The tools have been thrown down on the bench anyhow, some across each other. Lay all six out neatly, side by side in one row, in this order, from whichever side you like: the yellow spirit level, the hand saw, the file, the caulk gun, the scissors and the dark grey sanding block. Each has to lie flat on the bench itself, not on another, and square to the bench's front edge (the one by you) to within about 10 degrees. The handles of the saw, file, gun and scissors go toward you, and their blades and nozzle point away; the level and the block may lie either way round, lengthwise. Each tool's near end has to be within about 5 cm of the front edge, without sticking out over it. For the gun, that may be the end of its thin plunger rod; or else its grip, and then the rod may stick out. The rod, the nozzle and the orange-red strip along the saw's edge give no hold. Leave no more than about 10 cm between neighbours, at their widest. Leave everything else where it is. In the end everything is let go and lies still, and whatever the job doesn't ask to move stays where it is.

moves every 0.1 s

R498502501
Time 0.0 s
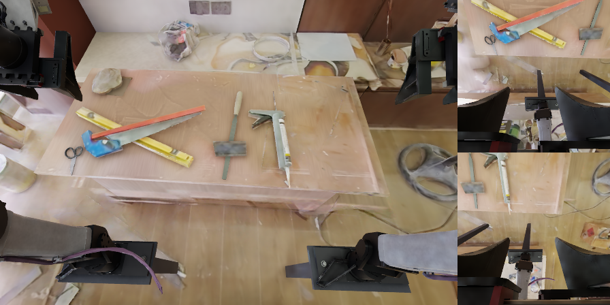C561 R587577321502588548600499497087 L409579328500589545600502496087

R496505501500498500500
R487517505499493500500
R477527509500488500500
R462539512499480500500
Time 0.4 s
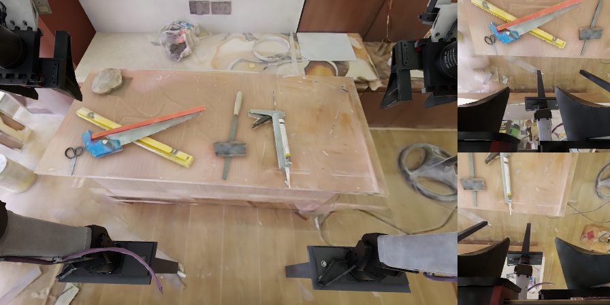C561 R582585325499589546600499505087 L409579328500589545600502496087

R453547513499475500500
R445552515499471500500
R443555515498470500500
R442555515498469500500
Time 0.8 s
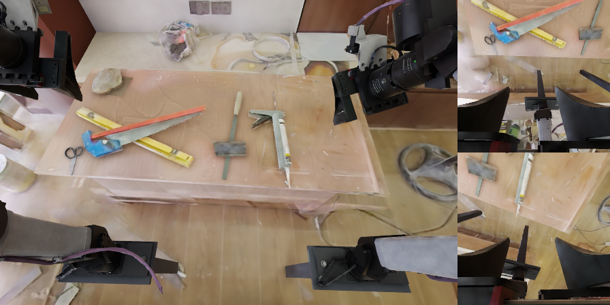C561 R565603332486589544594498535087 L409579328500589545600502496087

R443559517496468500500
R443563517495468499500
R442563517496467499500
R442562516496467499500
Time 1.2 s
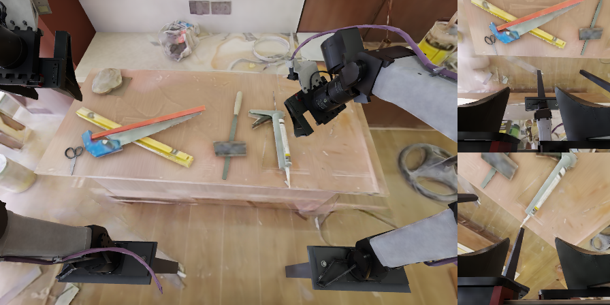C561 R546624340474591534577499564087 L409579328500589545600502496087

R442562515496466499500
R442562516497466499500
R441559519498466499500
R439552525501466501500
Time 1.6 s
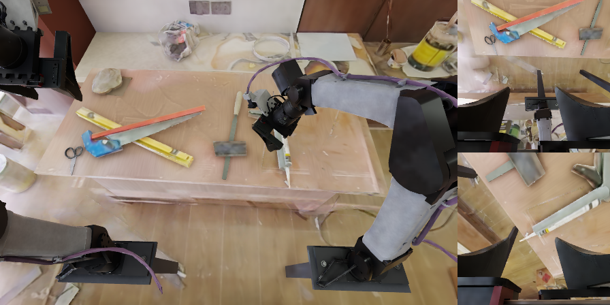C561 R530646343469594518555502584087 L409579328500589545600502496087

R437549529503466502500
R438549527502466502500
R439551526502466502500
R448544521502470502500
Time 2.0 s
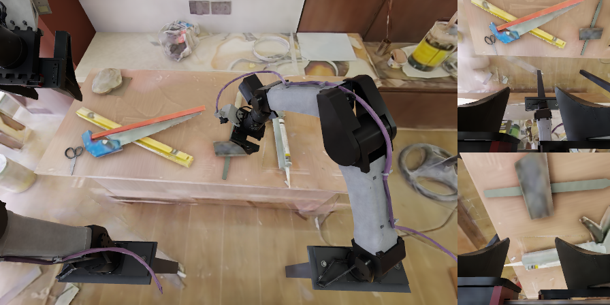C561 R510667352466594505521503598087 L409579328500589545600502496087

R457538516502475502500
R470522512502482502500
R479510509502488503500
R486501505501493503500
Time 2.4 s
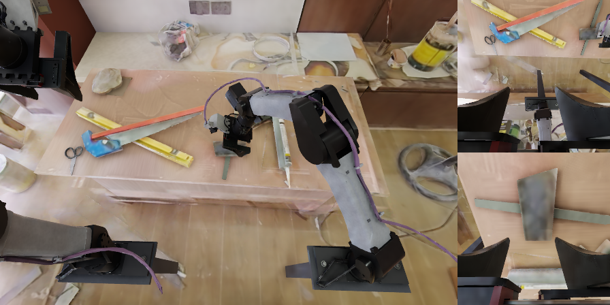C561 R503676356466594500504502600087 L409579328500589545600502496087

R489498504501496503500
R491499501500497503500
R492501500500497502500
R492501500500497502500
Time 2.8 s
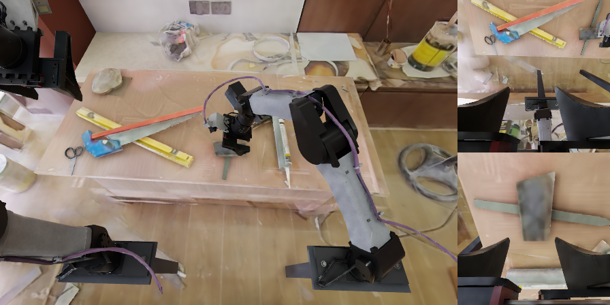C561 R502676356466594500503501600087 L409579328500589545600502496087

R492501500499498502500
R493501499
R496501499
R498500499
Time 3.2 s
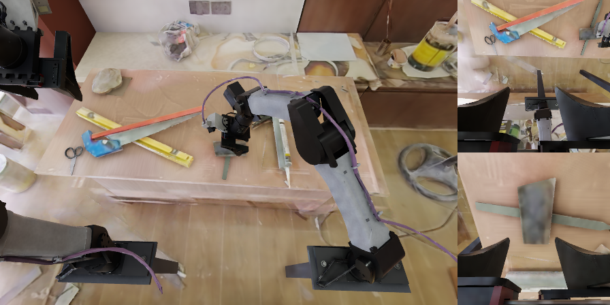C561 R500676356464593499501502600087 L409579328500589545600502496087

hold
hold
hold
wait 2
R501503502
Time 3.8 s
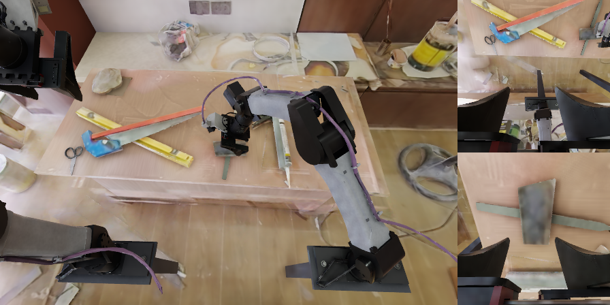C561 R500676356464593498501502600087 L409579328500589545600502496087

R502505503500499500500
R503514505
R504521506
R505525505
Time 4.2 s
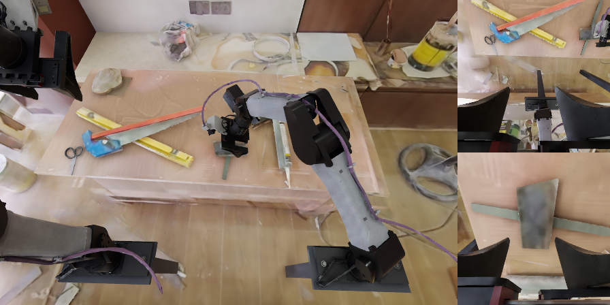C561 R500681356465593497499503600087 L409579328500589545600502496087

R503524505
R503515505
R503508505
R502502505
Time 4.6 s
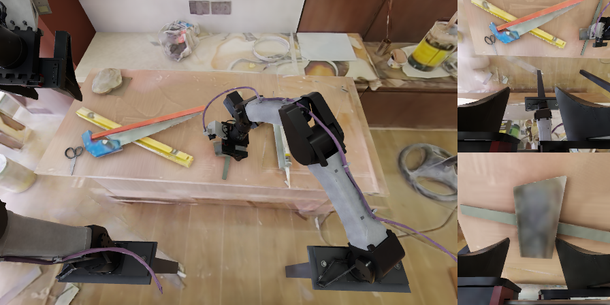C561 R500686356465594496499503600087 L409579328500589545600502496087

R502500506
R502500505
R502500505
R503500505
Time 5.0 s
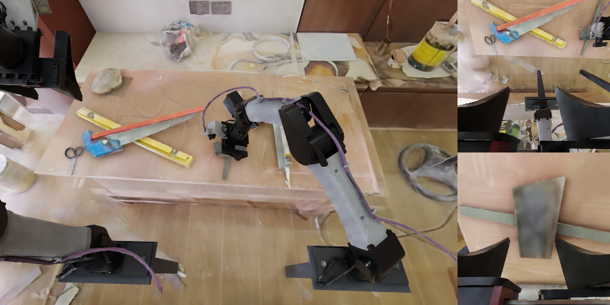C561 R500686357465593497499503600087 L409579328500589545600502496087

R503500504
R503500503
R502501501
hold
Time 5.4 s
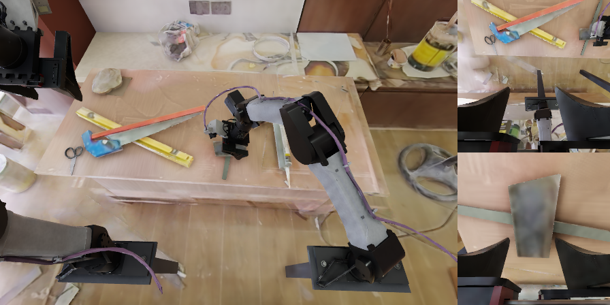C561 R501686358464593498499502600087 L409579328500589545600502496087

hold
hold
hold
R501501499500499500460
R501501499500499500460
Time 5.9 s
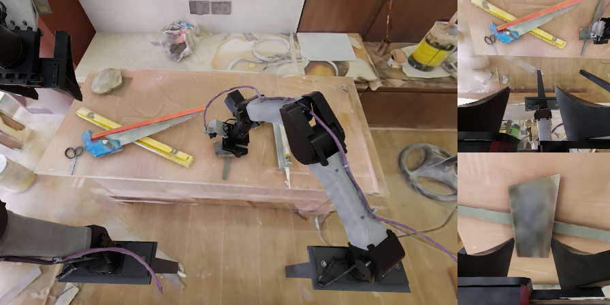C561 R500686358464593498499502600066 L409579328500589545600502496087

R501501499500500500460
R501501498500500500460
R501501498499500499460
R502500497499500499460
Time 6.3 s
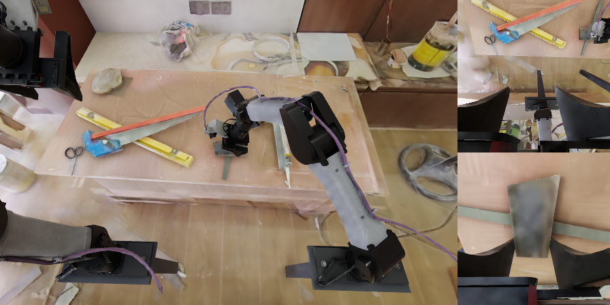C561 R500686358464593499499501600063 L409579328500589545600502496087

R502500498
R502500498
R501500498
R501500498
hold
R500496501
R499493502501500501490
R496475506503500502490
R494458510505500503490
R500438509505503503490
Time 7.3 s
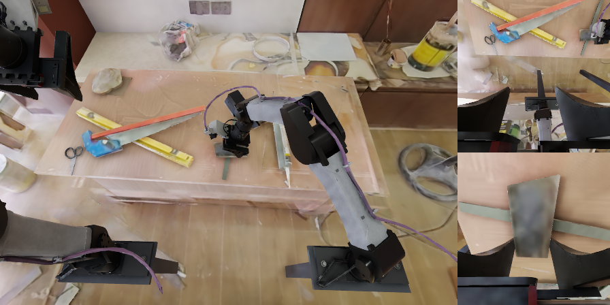C561 R501686357465594496499504600063 L409579328500589545600502496087

R504420512507506504490
R520419511509513505490
R536430508509520505490
R556454500506527503490
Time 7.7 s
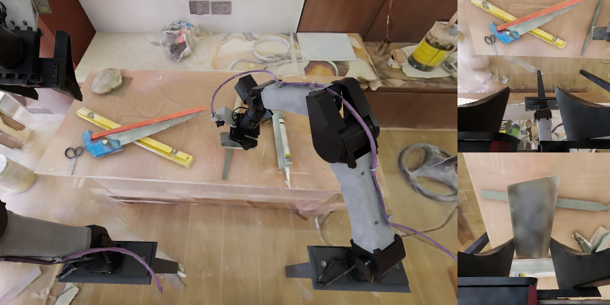C561 R510667355463593503510501600063 L409579328500589545600502496087

R567472495504532501490
R573482489502535500490
R573482487502536500490
R572480488502536500490
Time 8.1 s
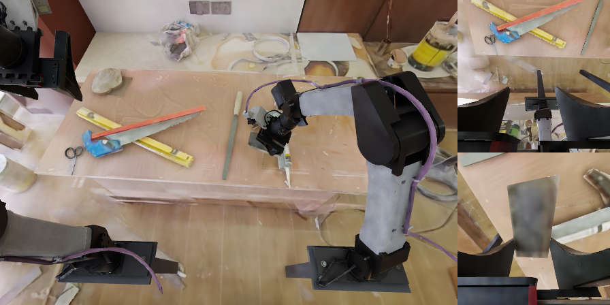C561 R536666348467594512543503590063 L409579328500589545600502496087

R572480489503535500490
R572482490503535500490
R572484488503535500490
R571485490504534499490
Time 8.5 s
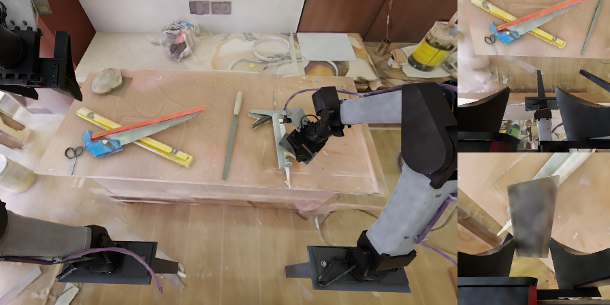C561 R561665340474594520573505568063 L409579328500589545600502496087

R572486491505534499490
R572491493506534498490
R573495492506534498490
R573504491505533498490
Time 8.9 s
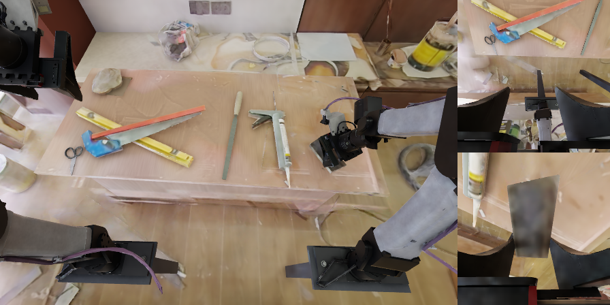C561 R582666334483594528591504542063 L409579328500589545600502496087

R574510490504533497490
R571517491503531497490
R566527487501529498490
R549533486499523499490
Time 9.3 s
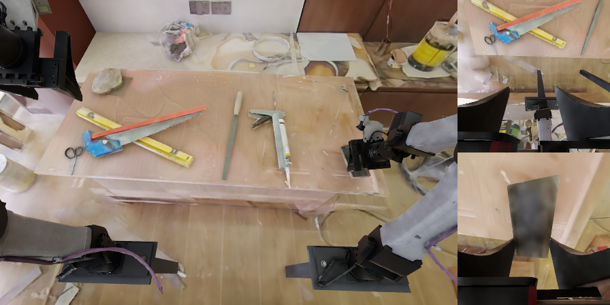C561 R609674330497593536600502506063 L409579328500589545600502496087

R536532489499518499490
R521527496500511499490
R511523500501507499490
R507516502501504499490
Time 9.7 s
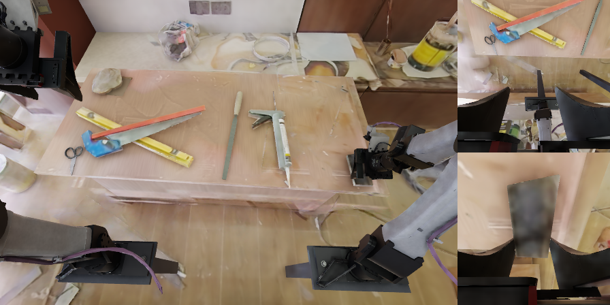C561 R615684327500594535600502496063 L409579328500589545600502496087

R505511502501503499490
R505508503501503499490
R505506504501503498490
R505505504501503498490
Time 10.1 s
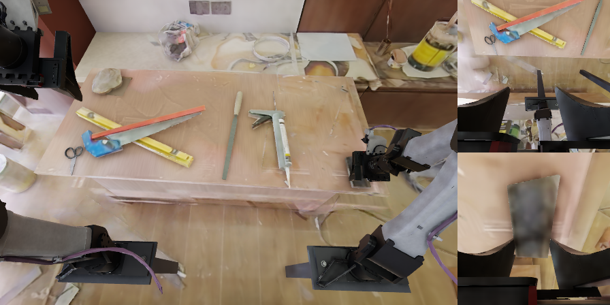C561 R615687327500594535600502495063 L409579328500589545600502496087

R505505504501503498490
R504505503501503499490
R503505502
R502505501
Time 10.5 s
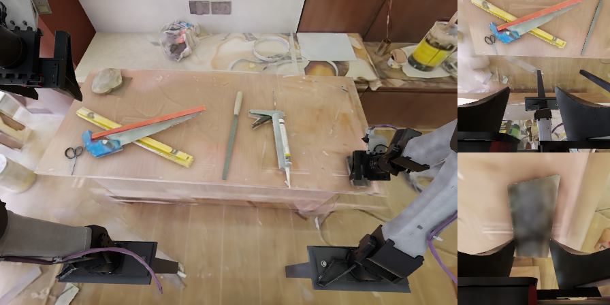C561 R616687328501593536600501495063 L409579328500589545600502496087

R502505500
R502505500
R502505500
R502505500
R502505500
R502505500499502500522
R502505500499502500522
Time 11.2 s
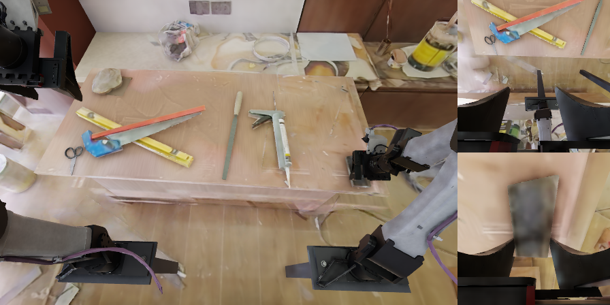C561 R616687328501593536600501495074 L409579328500589545600502496087

R502505500500502499519
R502505500
R502505500
R501505499
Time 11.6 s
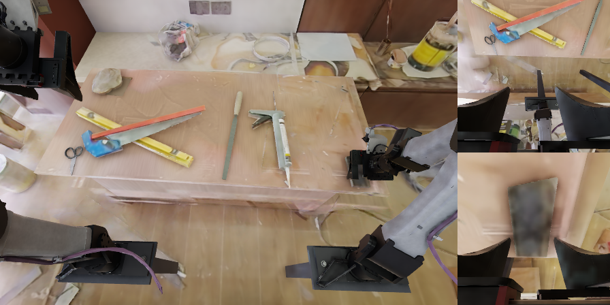C561 R616687328501593537600501495083 L409579328500589545600502496087

R502500501
R504496503501503499500
R504477508503502498500
R503458513504502497500
R492439525505502496500
R484425540507502495500
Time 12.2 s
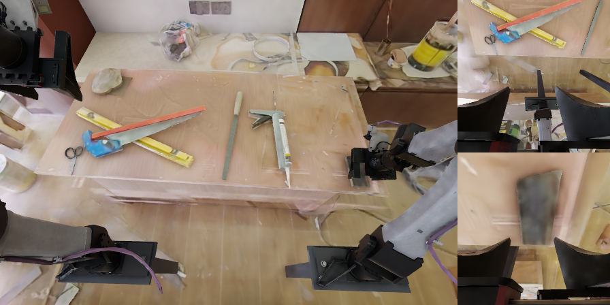C561 R612679327499595532600503495084 L409579328500589545600502496087

R465434556507500495500
R454448565507501495500
R443467563504502497500
R439478559502504498500
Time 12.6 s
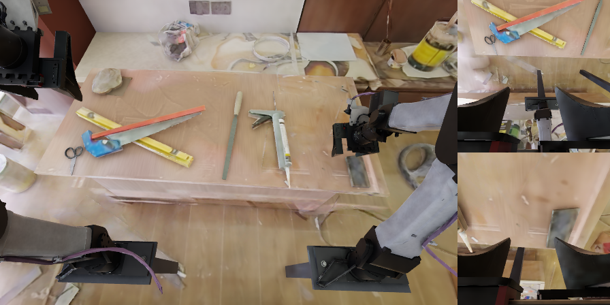C561 R596667342498594533600502502084 L409579328500589545600502496087

R439487556500505498500
R437494551497506499500
R437494551498505498500
R437491554499505498500
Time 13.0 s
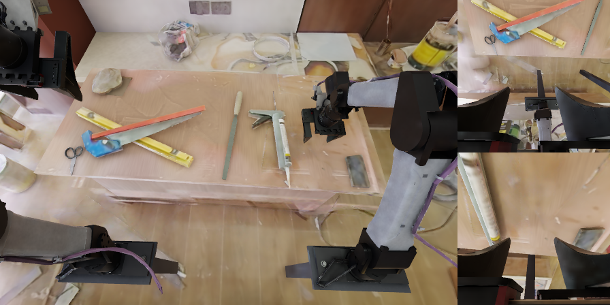C561 R571667358497597524600502504084 L409579328500589545600502496087

R438492555501504498500
R438493557502504498500
R447500550503504498500
R455505545504504498500
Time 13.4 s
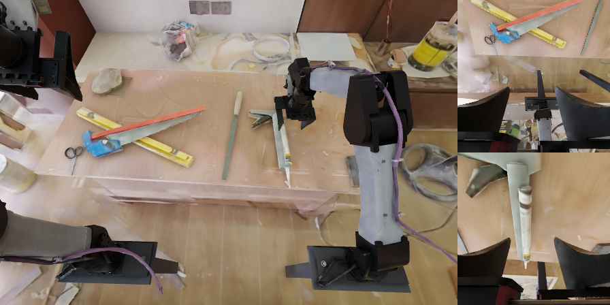C561 R551669373497598520600502505084 L409579328500589545600502496087

R472504531504504499500
R485501522505504499500
R494494514504503499500
R497490513504503498500
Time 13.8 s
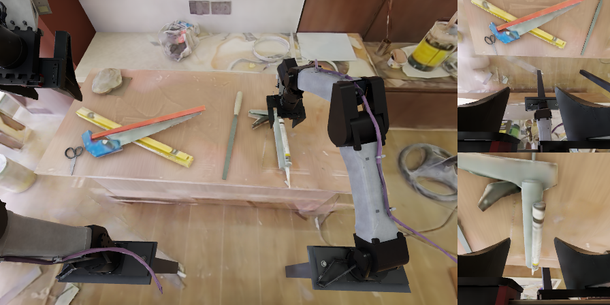C561 R546672377498598520600502504084 L409579328500589545600502496087

R497490512505502498500
R497492511505502498500
R497493509504502499500
R497492509504501499500
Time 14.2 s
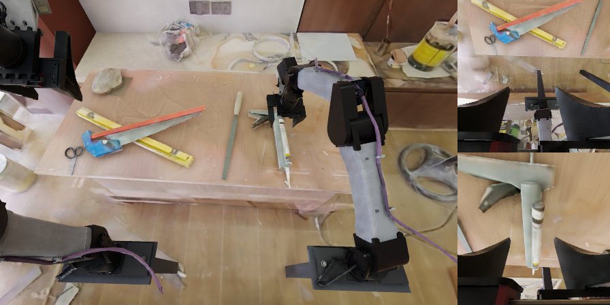C561 R546671378499598520600501502084 L409579328500589545600502496087

R496493509504501499500
R497494507503500499500
R498497504
R500499502
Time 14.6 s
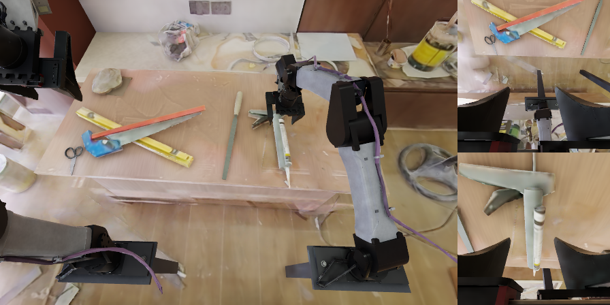C561 R545670379500597523600500502084 L409579328500589545600502496087

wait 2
R501501502
R501502503
R502512505
R503522506
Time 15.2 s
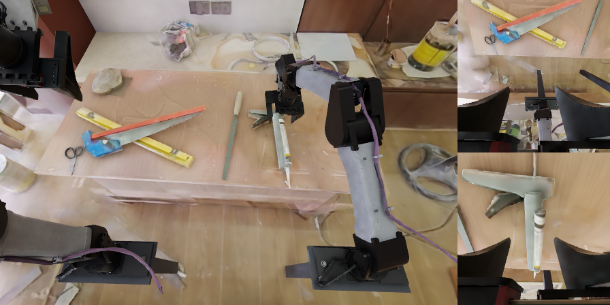C561 R545671381499597525600500502084 L409579328500589545600502496087

R504532504499501500500
R504536501
R504531499
R504527497
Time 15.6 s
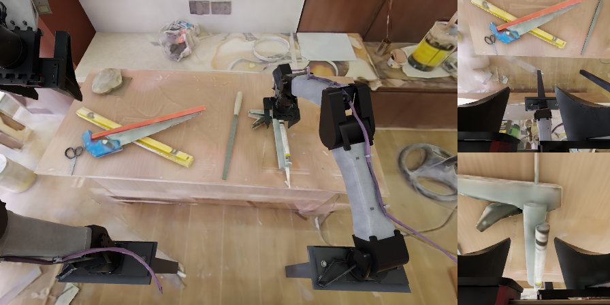C561 R544681383499597525600500502084 L409579328500589545600502496087

R504519496
R504513495
R504509494
R504507494
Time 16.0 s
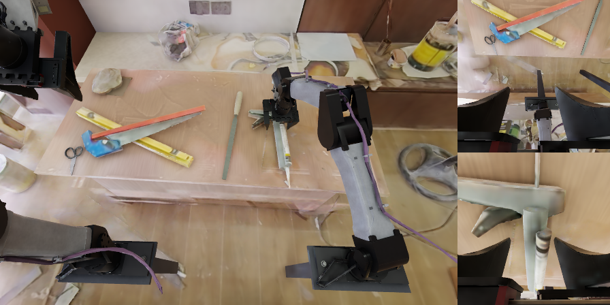C561 R544684383499597526600500502084 L409579328500589545600502496087

R505507494
R505507493497500500500
R505507493497500500500
R504507493
R504507493
R503505495
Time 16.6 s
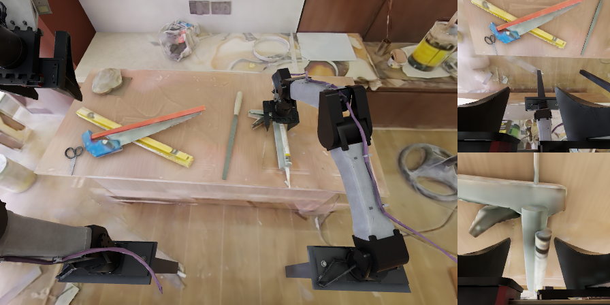C561 R545685382499597525600500502084 L409579328500589545600502496087

R502503497
hold
hold
hold
hold
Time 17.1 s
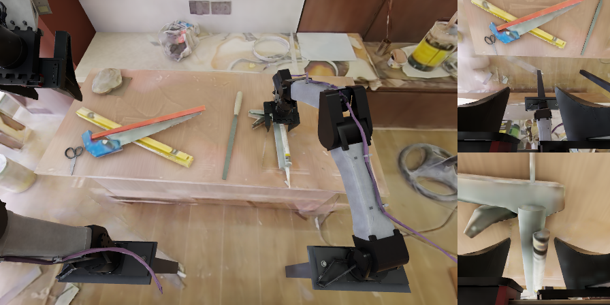C561 R546686382500597524600500502084 L409579328500589545600502496087

R499499499500500500460 L500500500500500500466
R500499500500500500460 L500500500500500500466
R500499500500500500460 L500500500500500500481
R499498501500500500460
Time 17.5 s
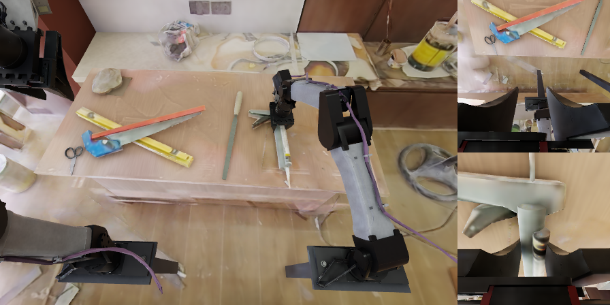C561 R546686382500597523600500502037 L409579328500589545600502496054

R499498501500500500464
R499498502501500500464
R499498502501500500464
R499494503 L501503501
R498490505502500500490 L503505502
R497472510504500501490 L510519508
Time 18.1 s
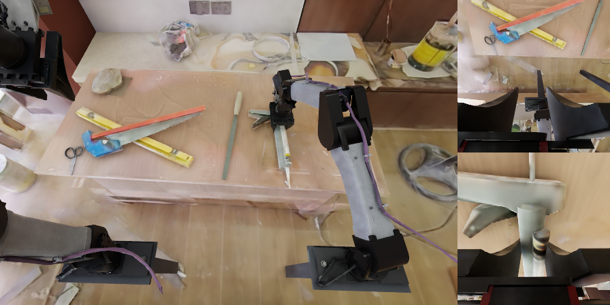C561 R546686381500597523600500502037 L409580329500589546600502496054

R496454515507500502490 L518531512499501500500
R498440516507496502490 L529546516497502499500
R499427520509493502490 L535553519497501499500
R503426525512484502490 L539558521497500500500
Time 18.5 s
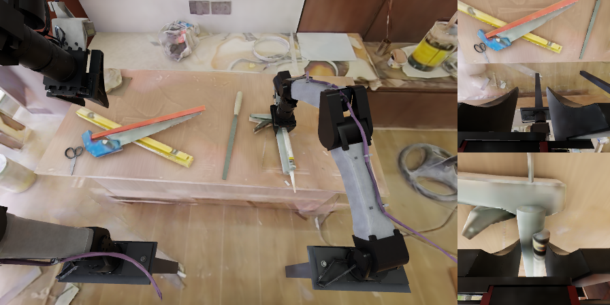C561 R547685376501599514600498505037 L419595337503589545600501490054

R507426532516476503490 L540561522496499500500
R511431532517467504490 L539565524495499500500
R515437526515461504490 L538569524493498500500
R517446519512457503490 L539569523494499500500
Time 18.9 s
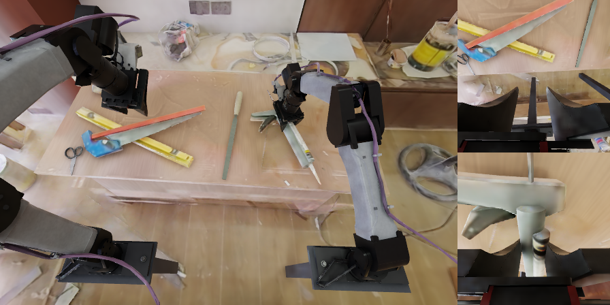C561 R552678378495598517596500529037 L431613346505590543599501488054

R517454513510455503490 L539568523494499501500
R517456509509454503490 L539568522494499501500
R516455509509453504490 L539568523495499501500
R516452512510453504490 L538568523495500501500
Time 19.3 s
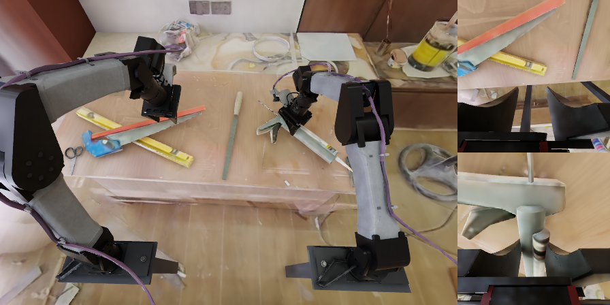C561 R560679374485599506572507569037 L447639357506592538599500485054

R516451515511453505490 L537565523495500501500
R515451518512453505490 L533553524
R515451523514453506490 L530539526501500500500
R516453529516453507490 L521521521
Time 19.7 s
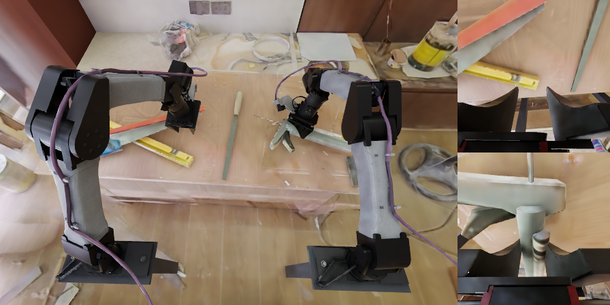C561 R567677370479598494535514593037 L457659362505595532599500483054

R517459528516453507490 L514510516503499499500
R517471524515455506490 L508501511503499500500
R516484520513457505490 L506498510503499500500
R511496518511465503490 L506498508
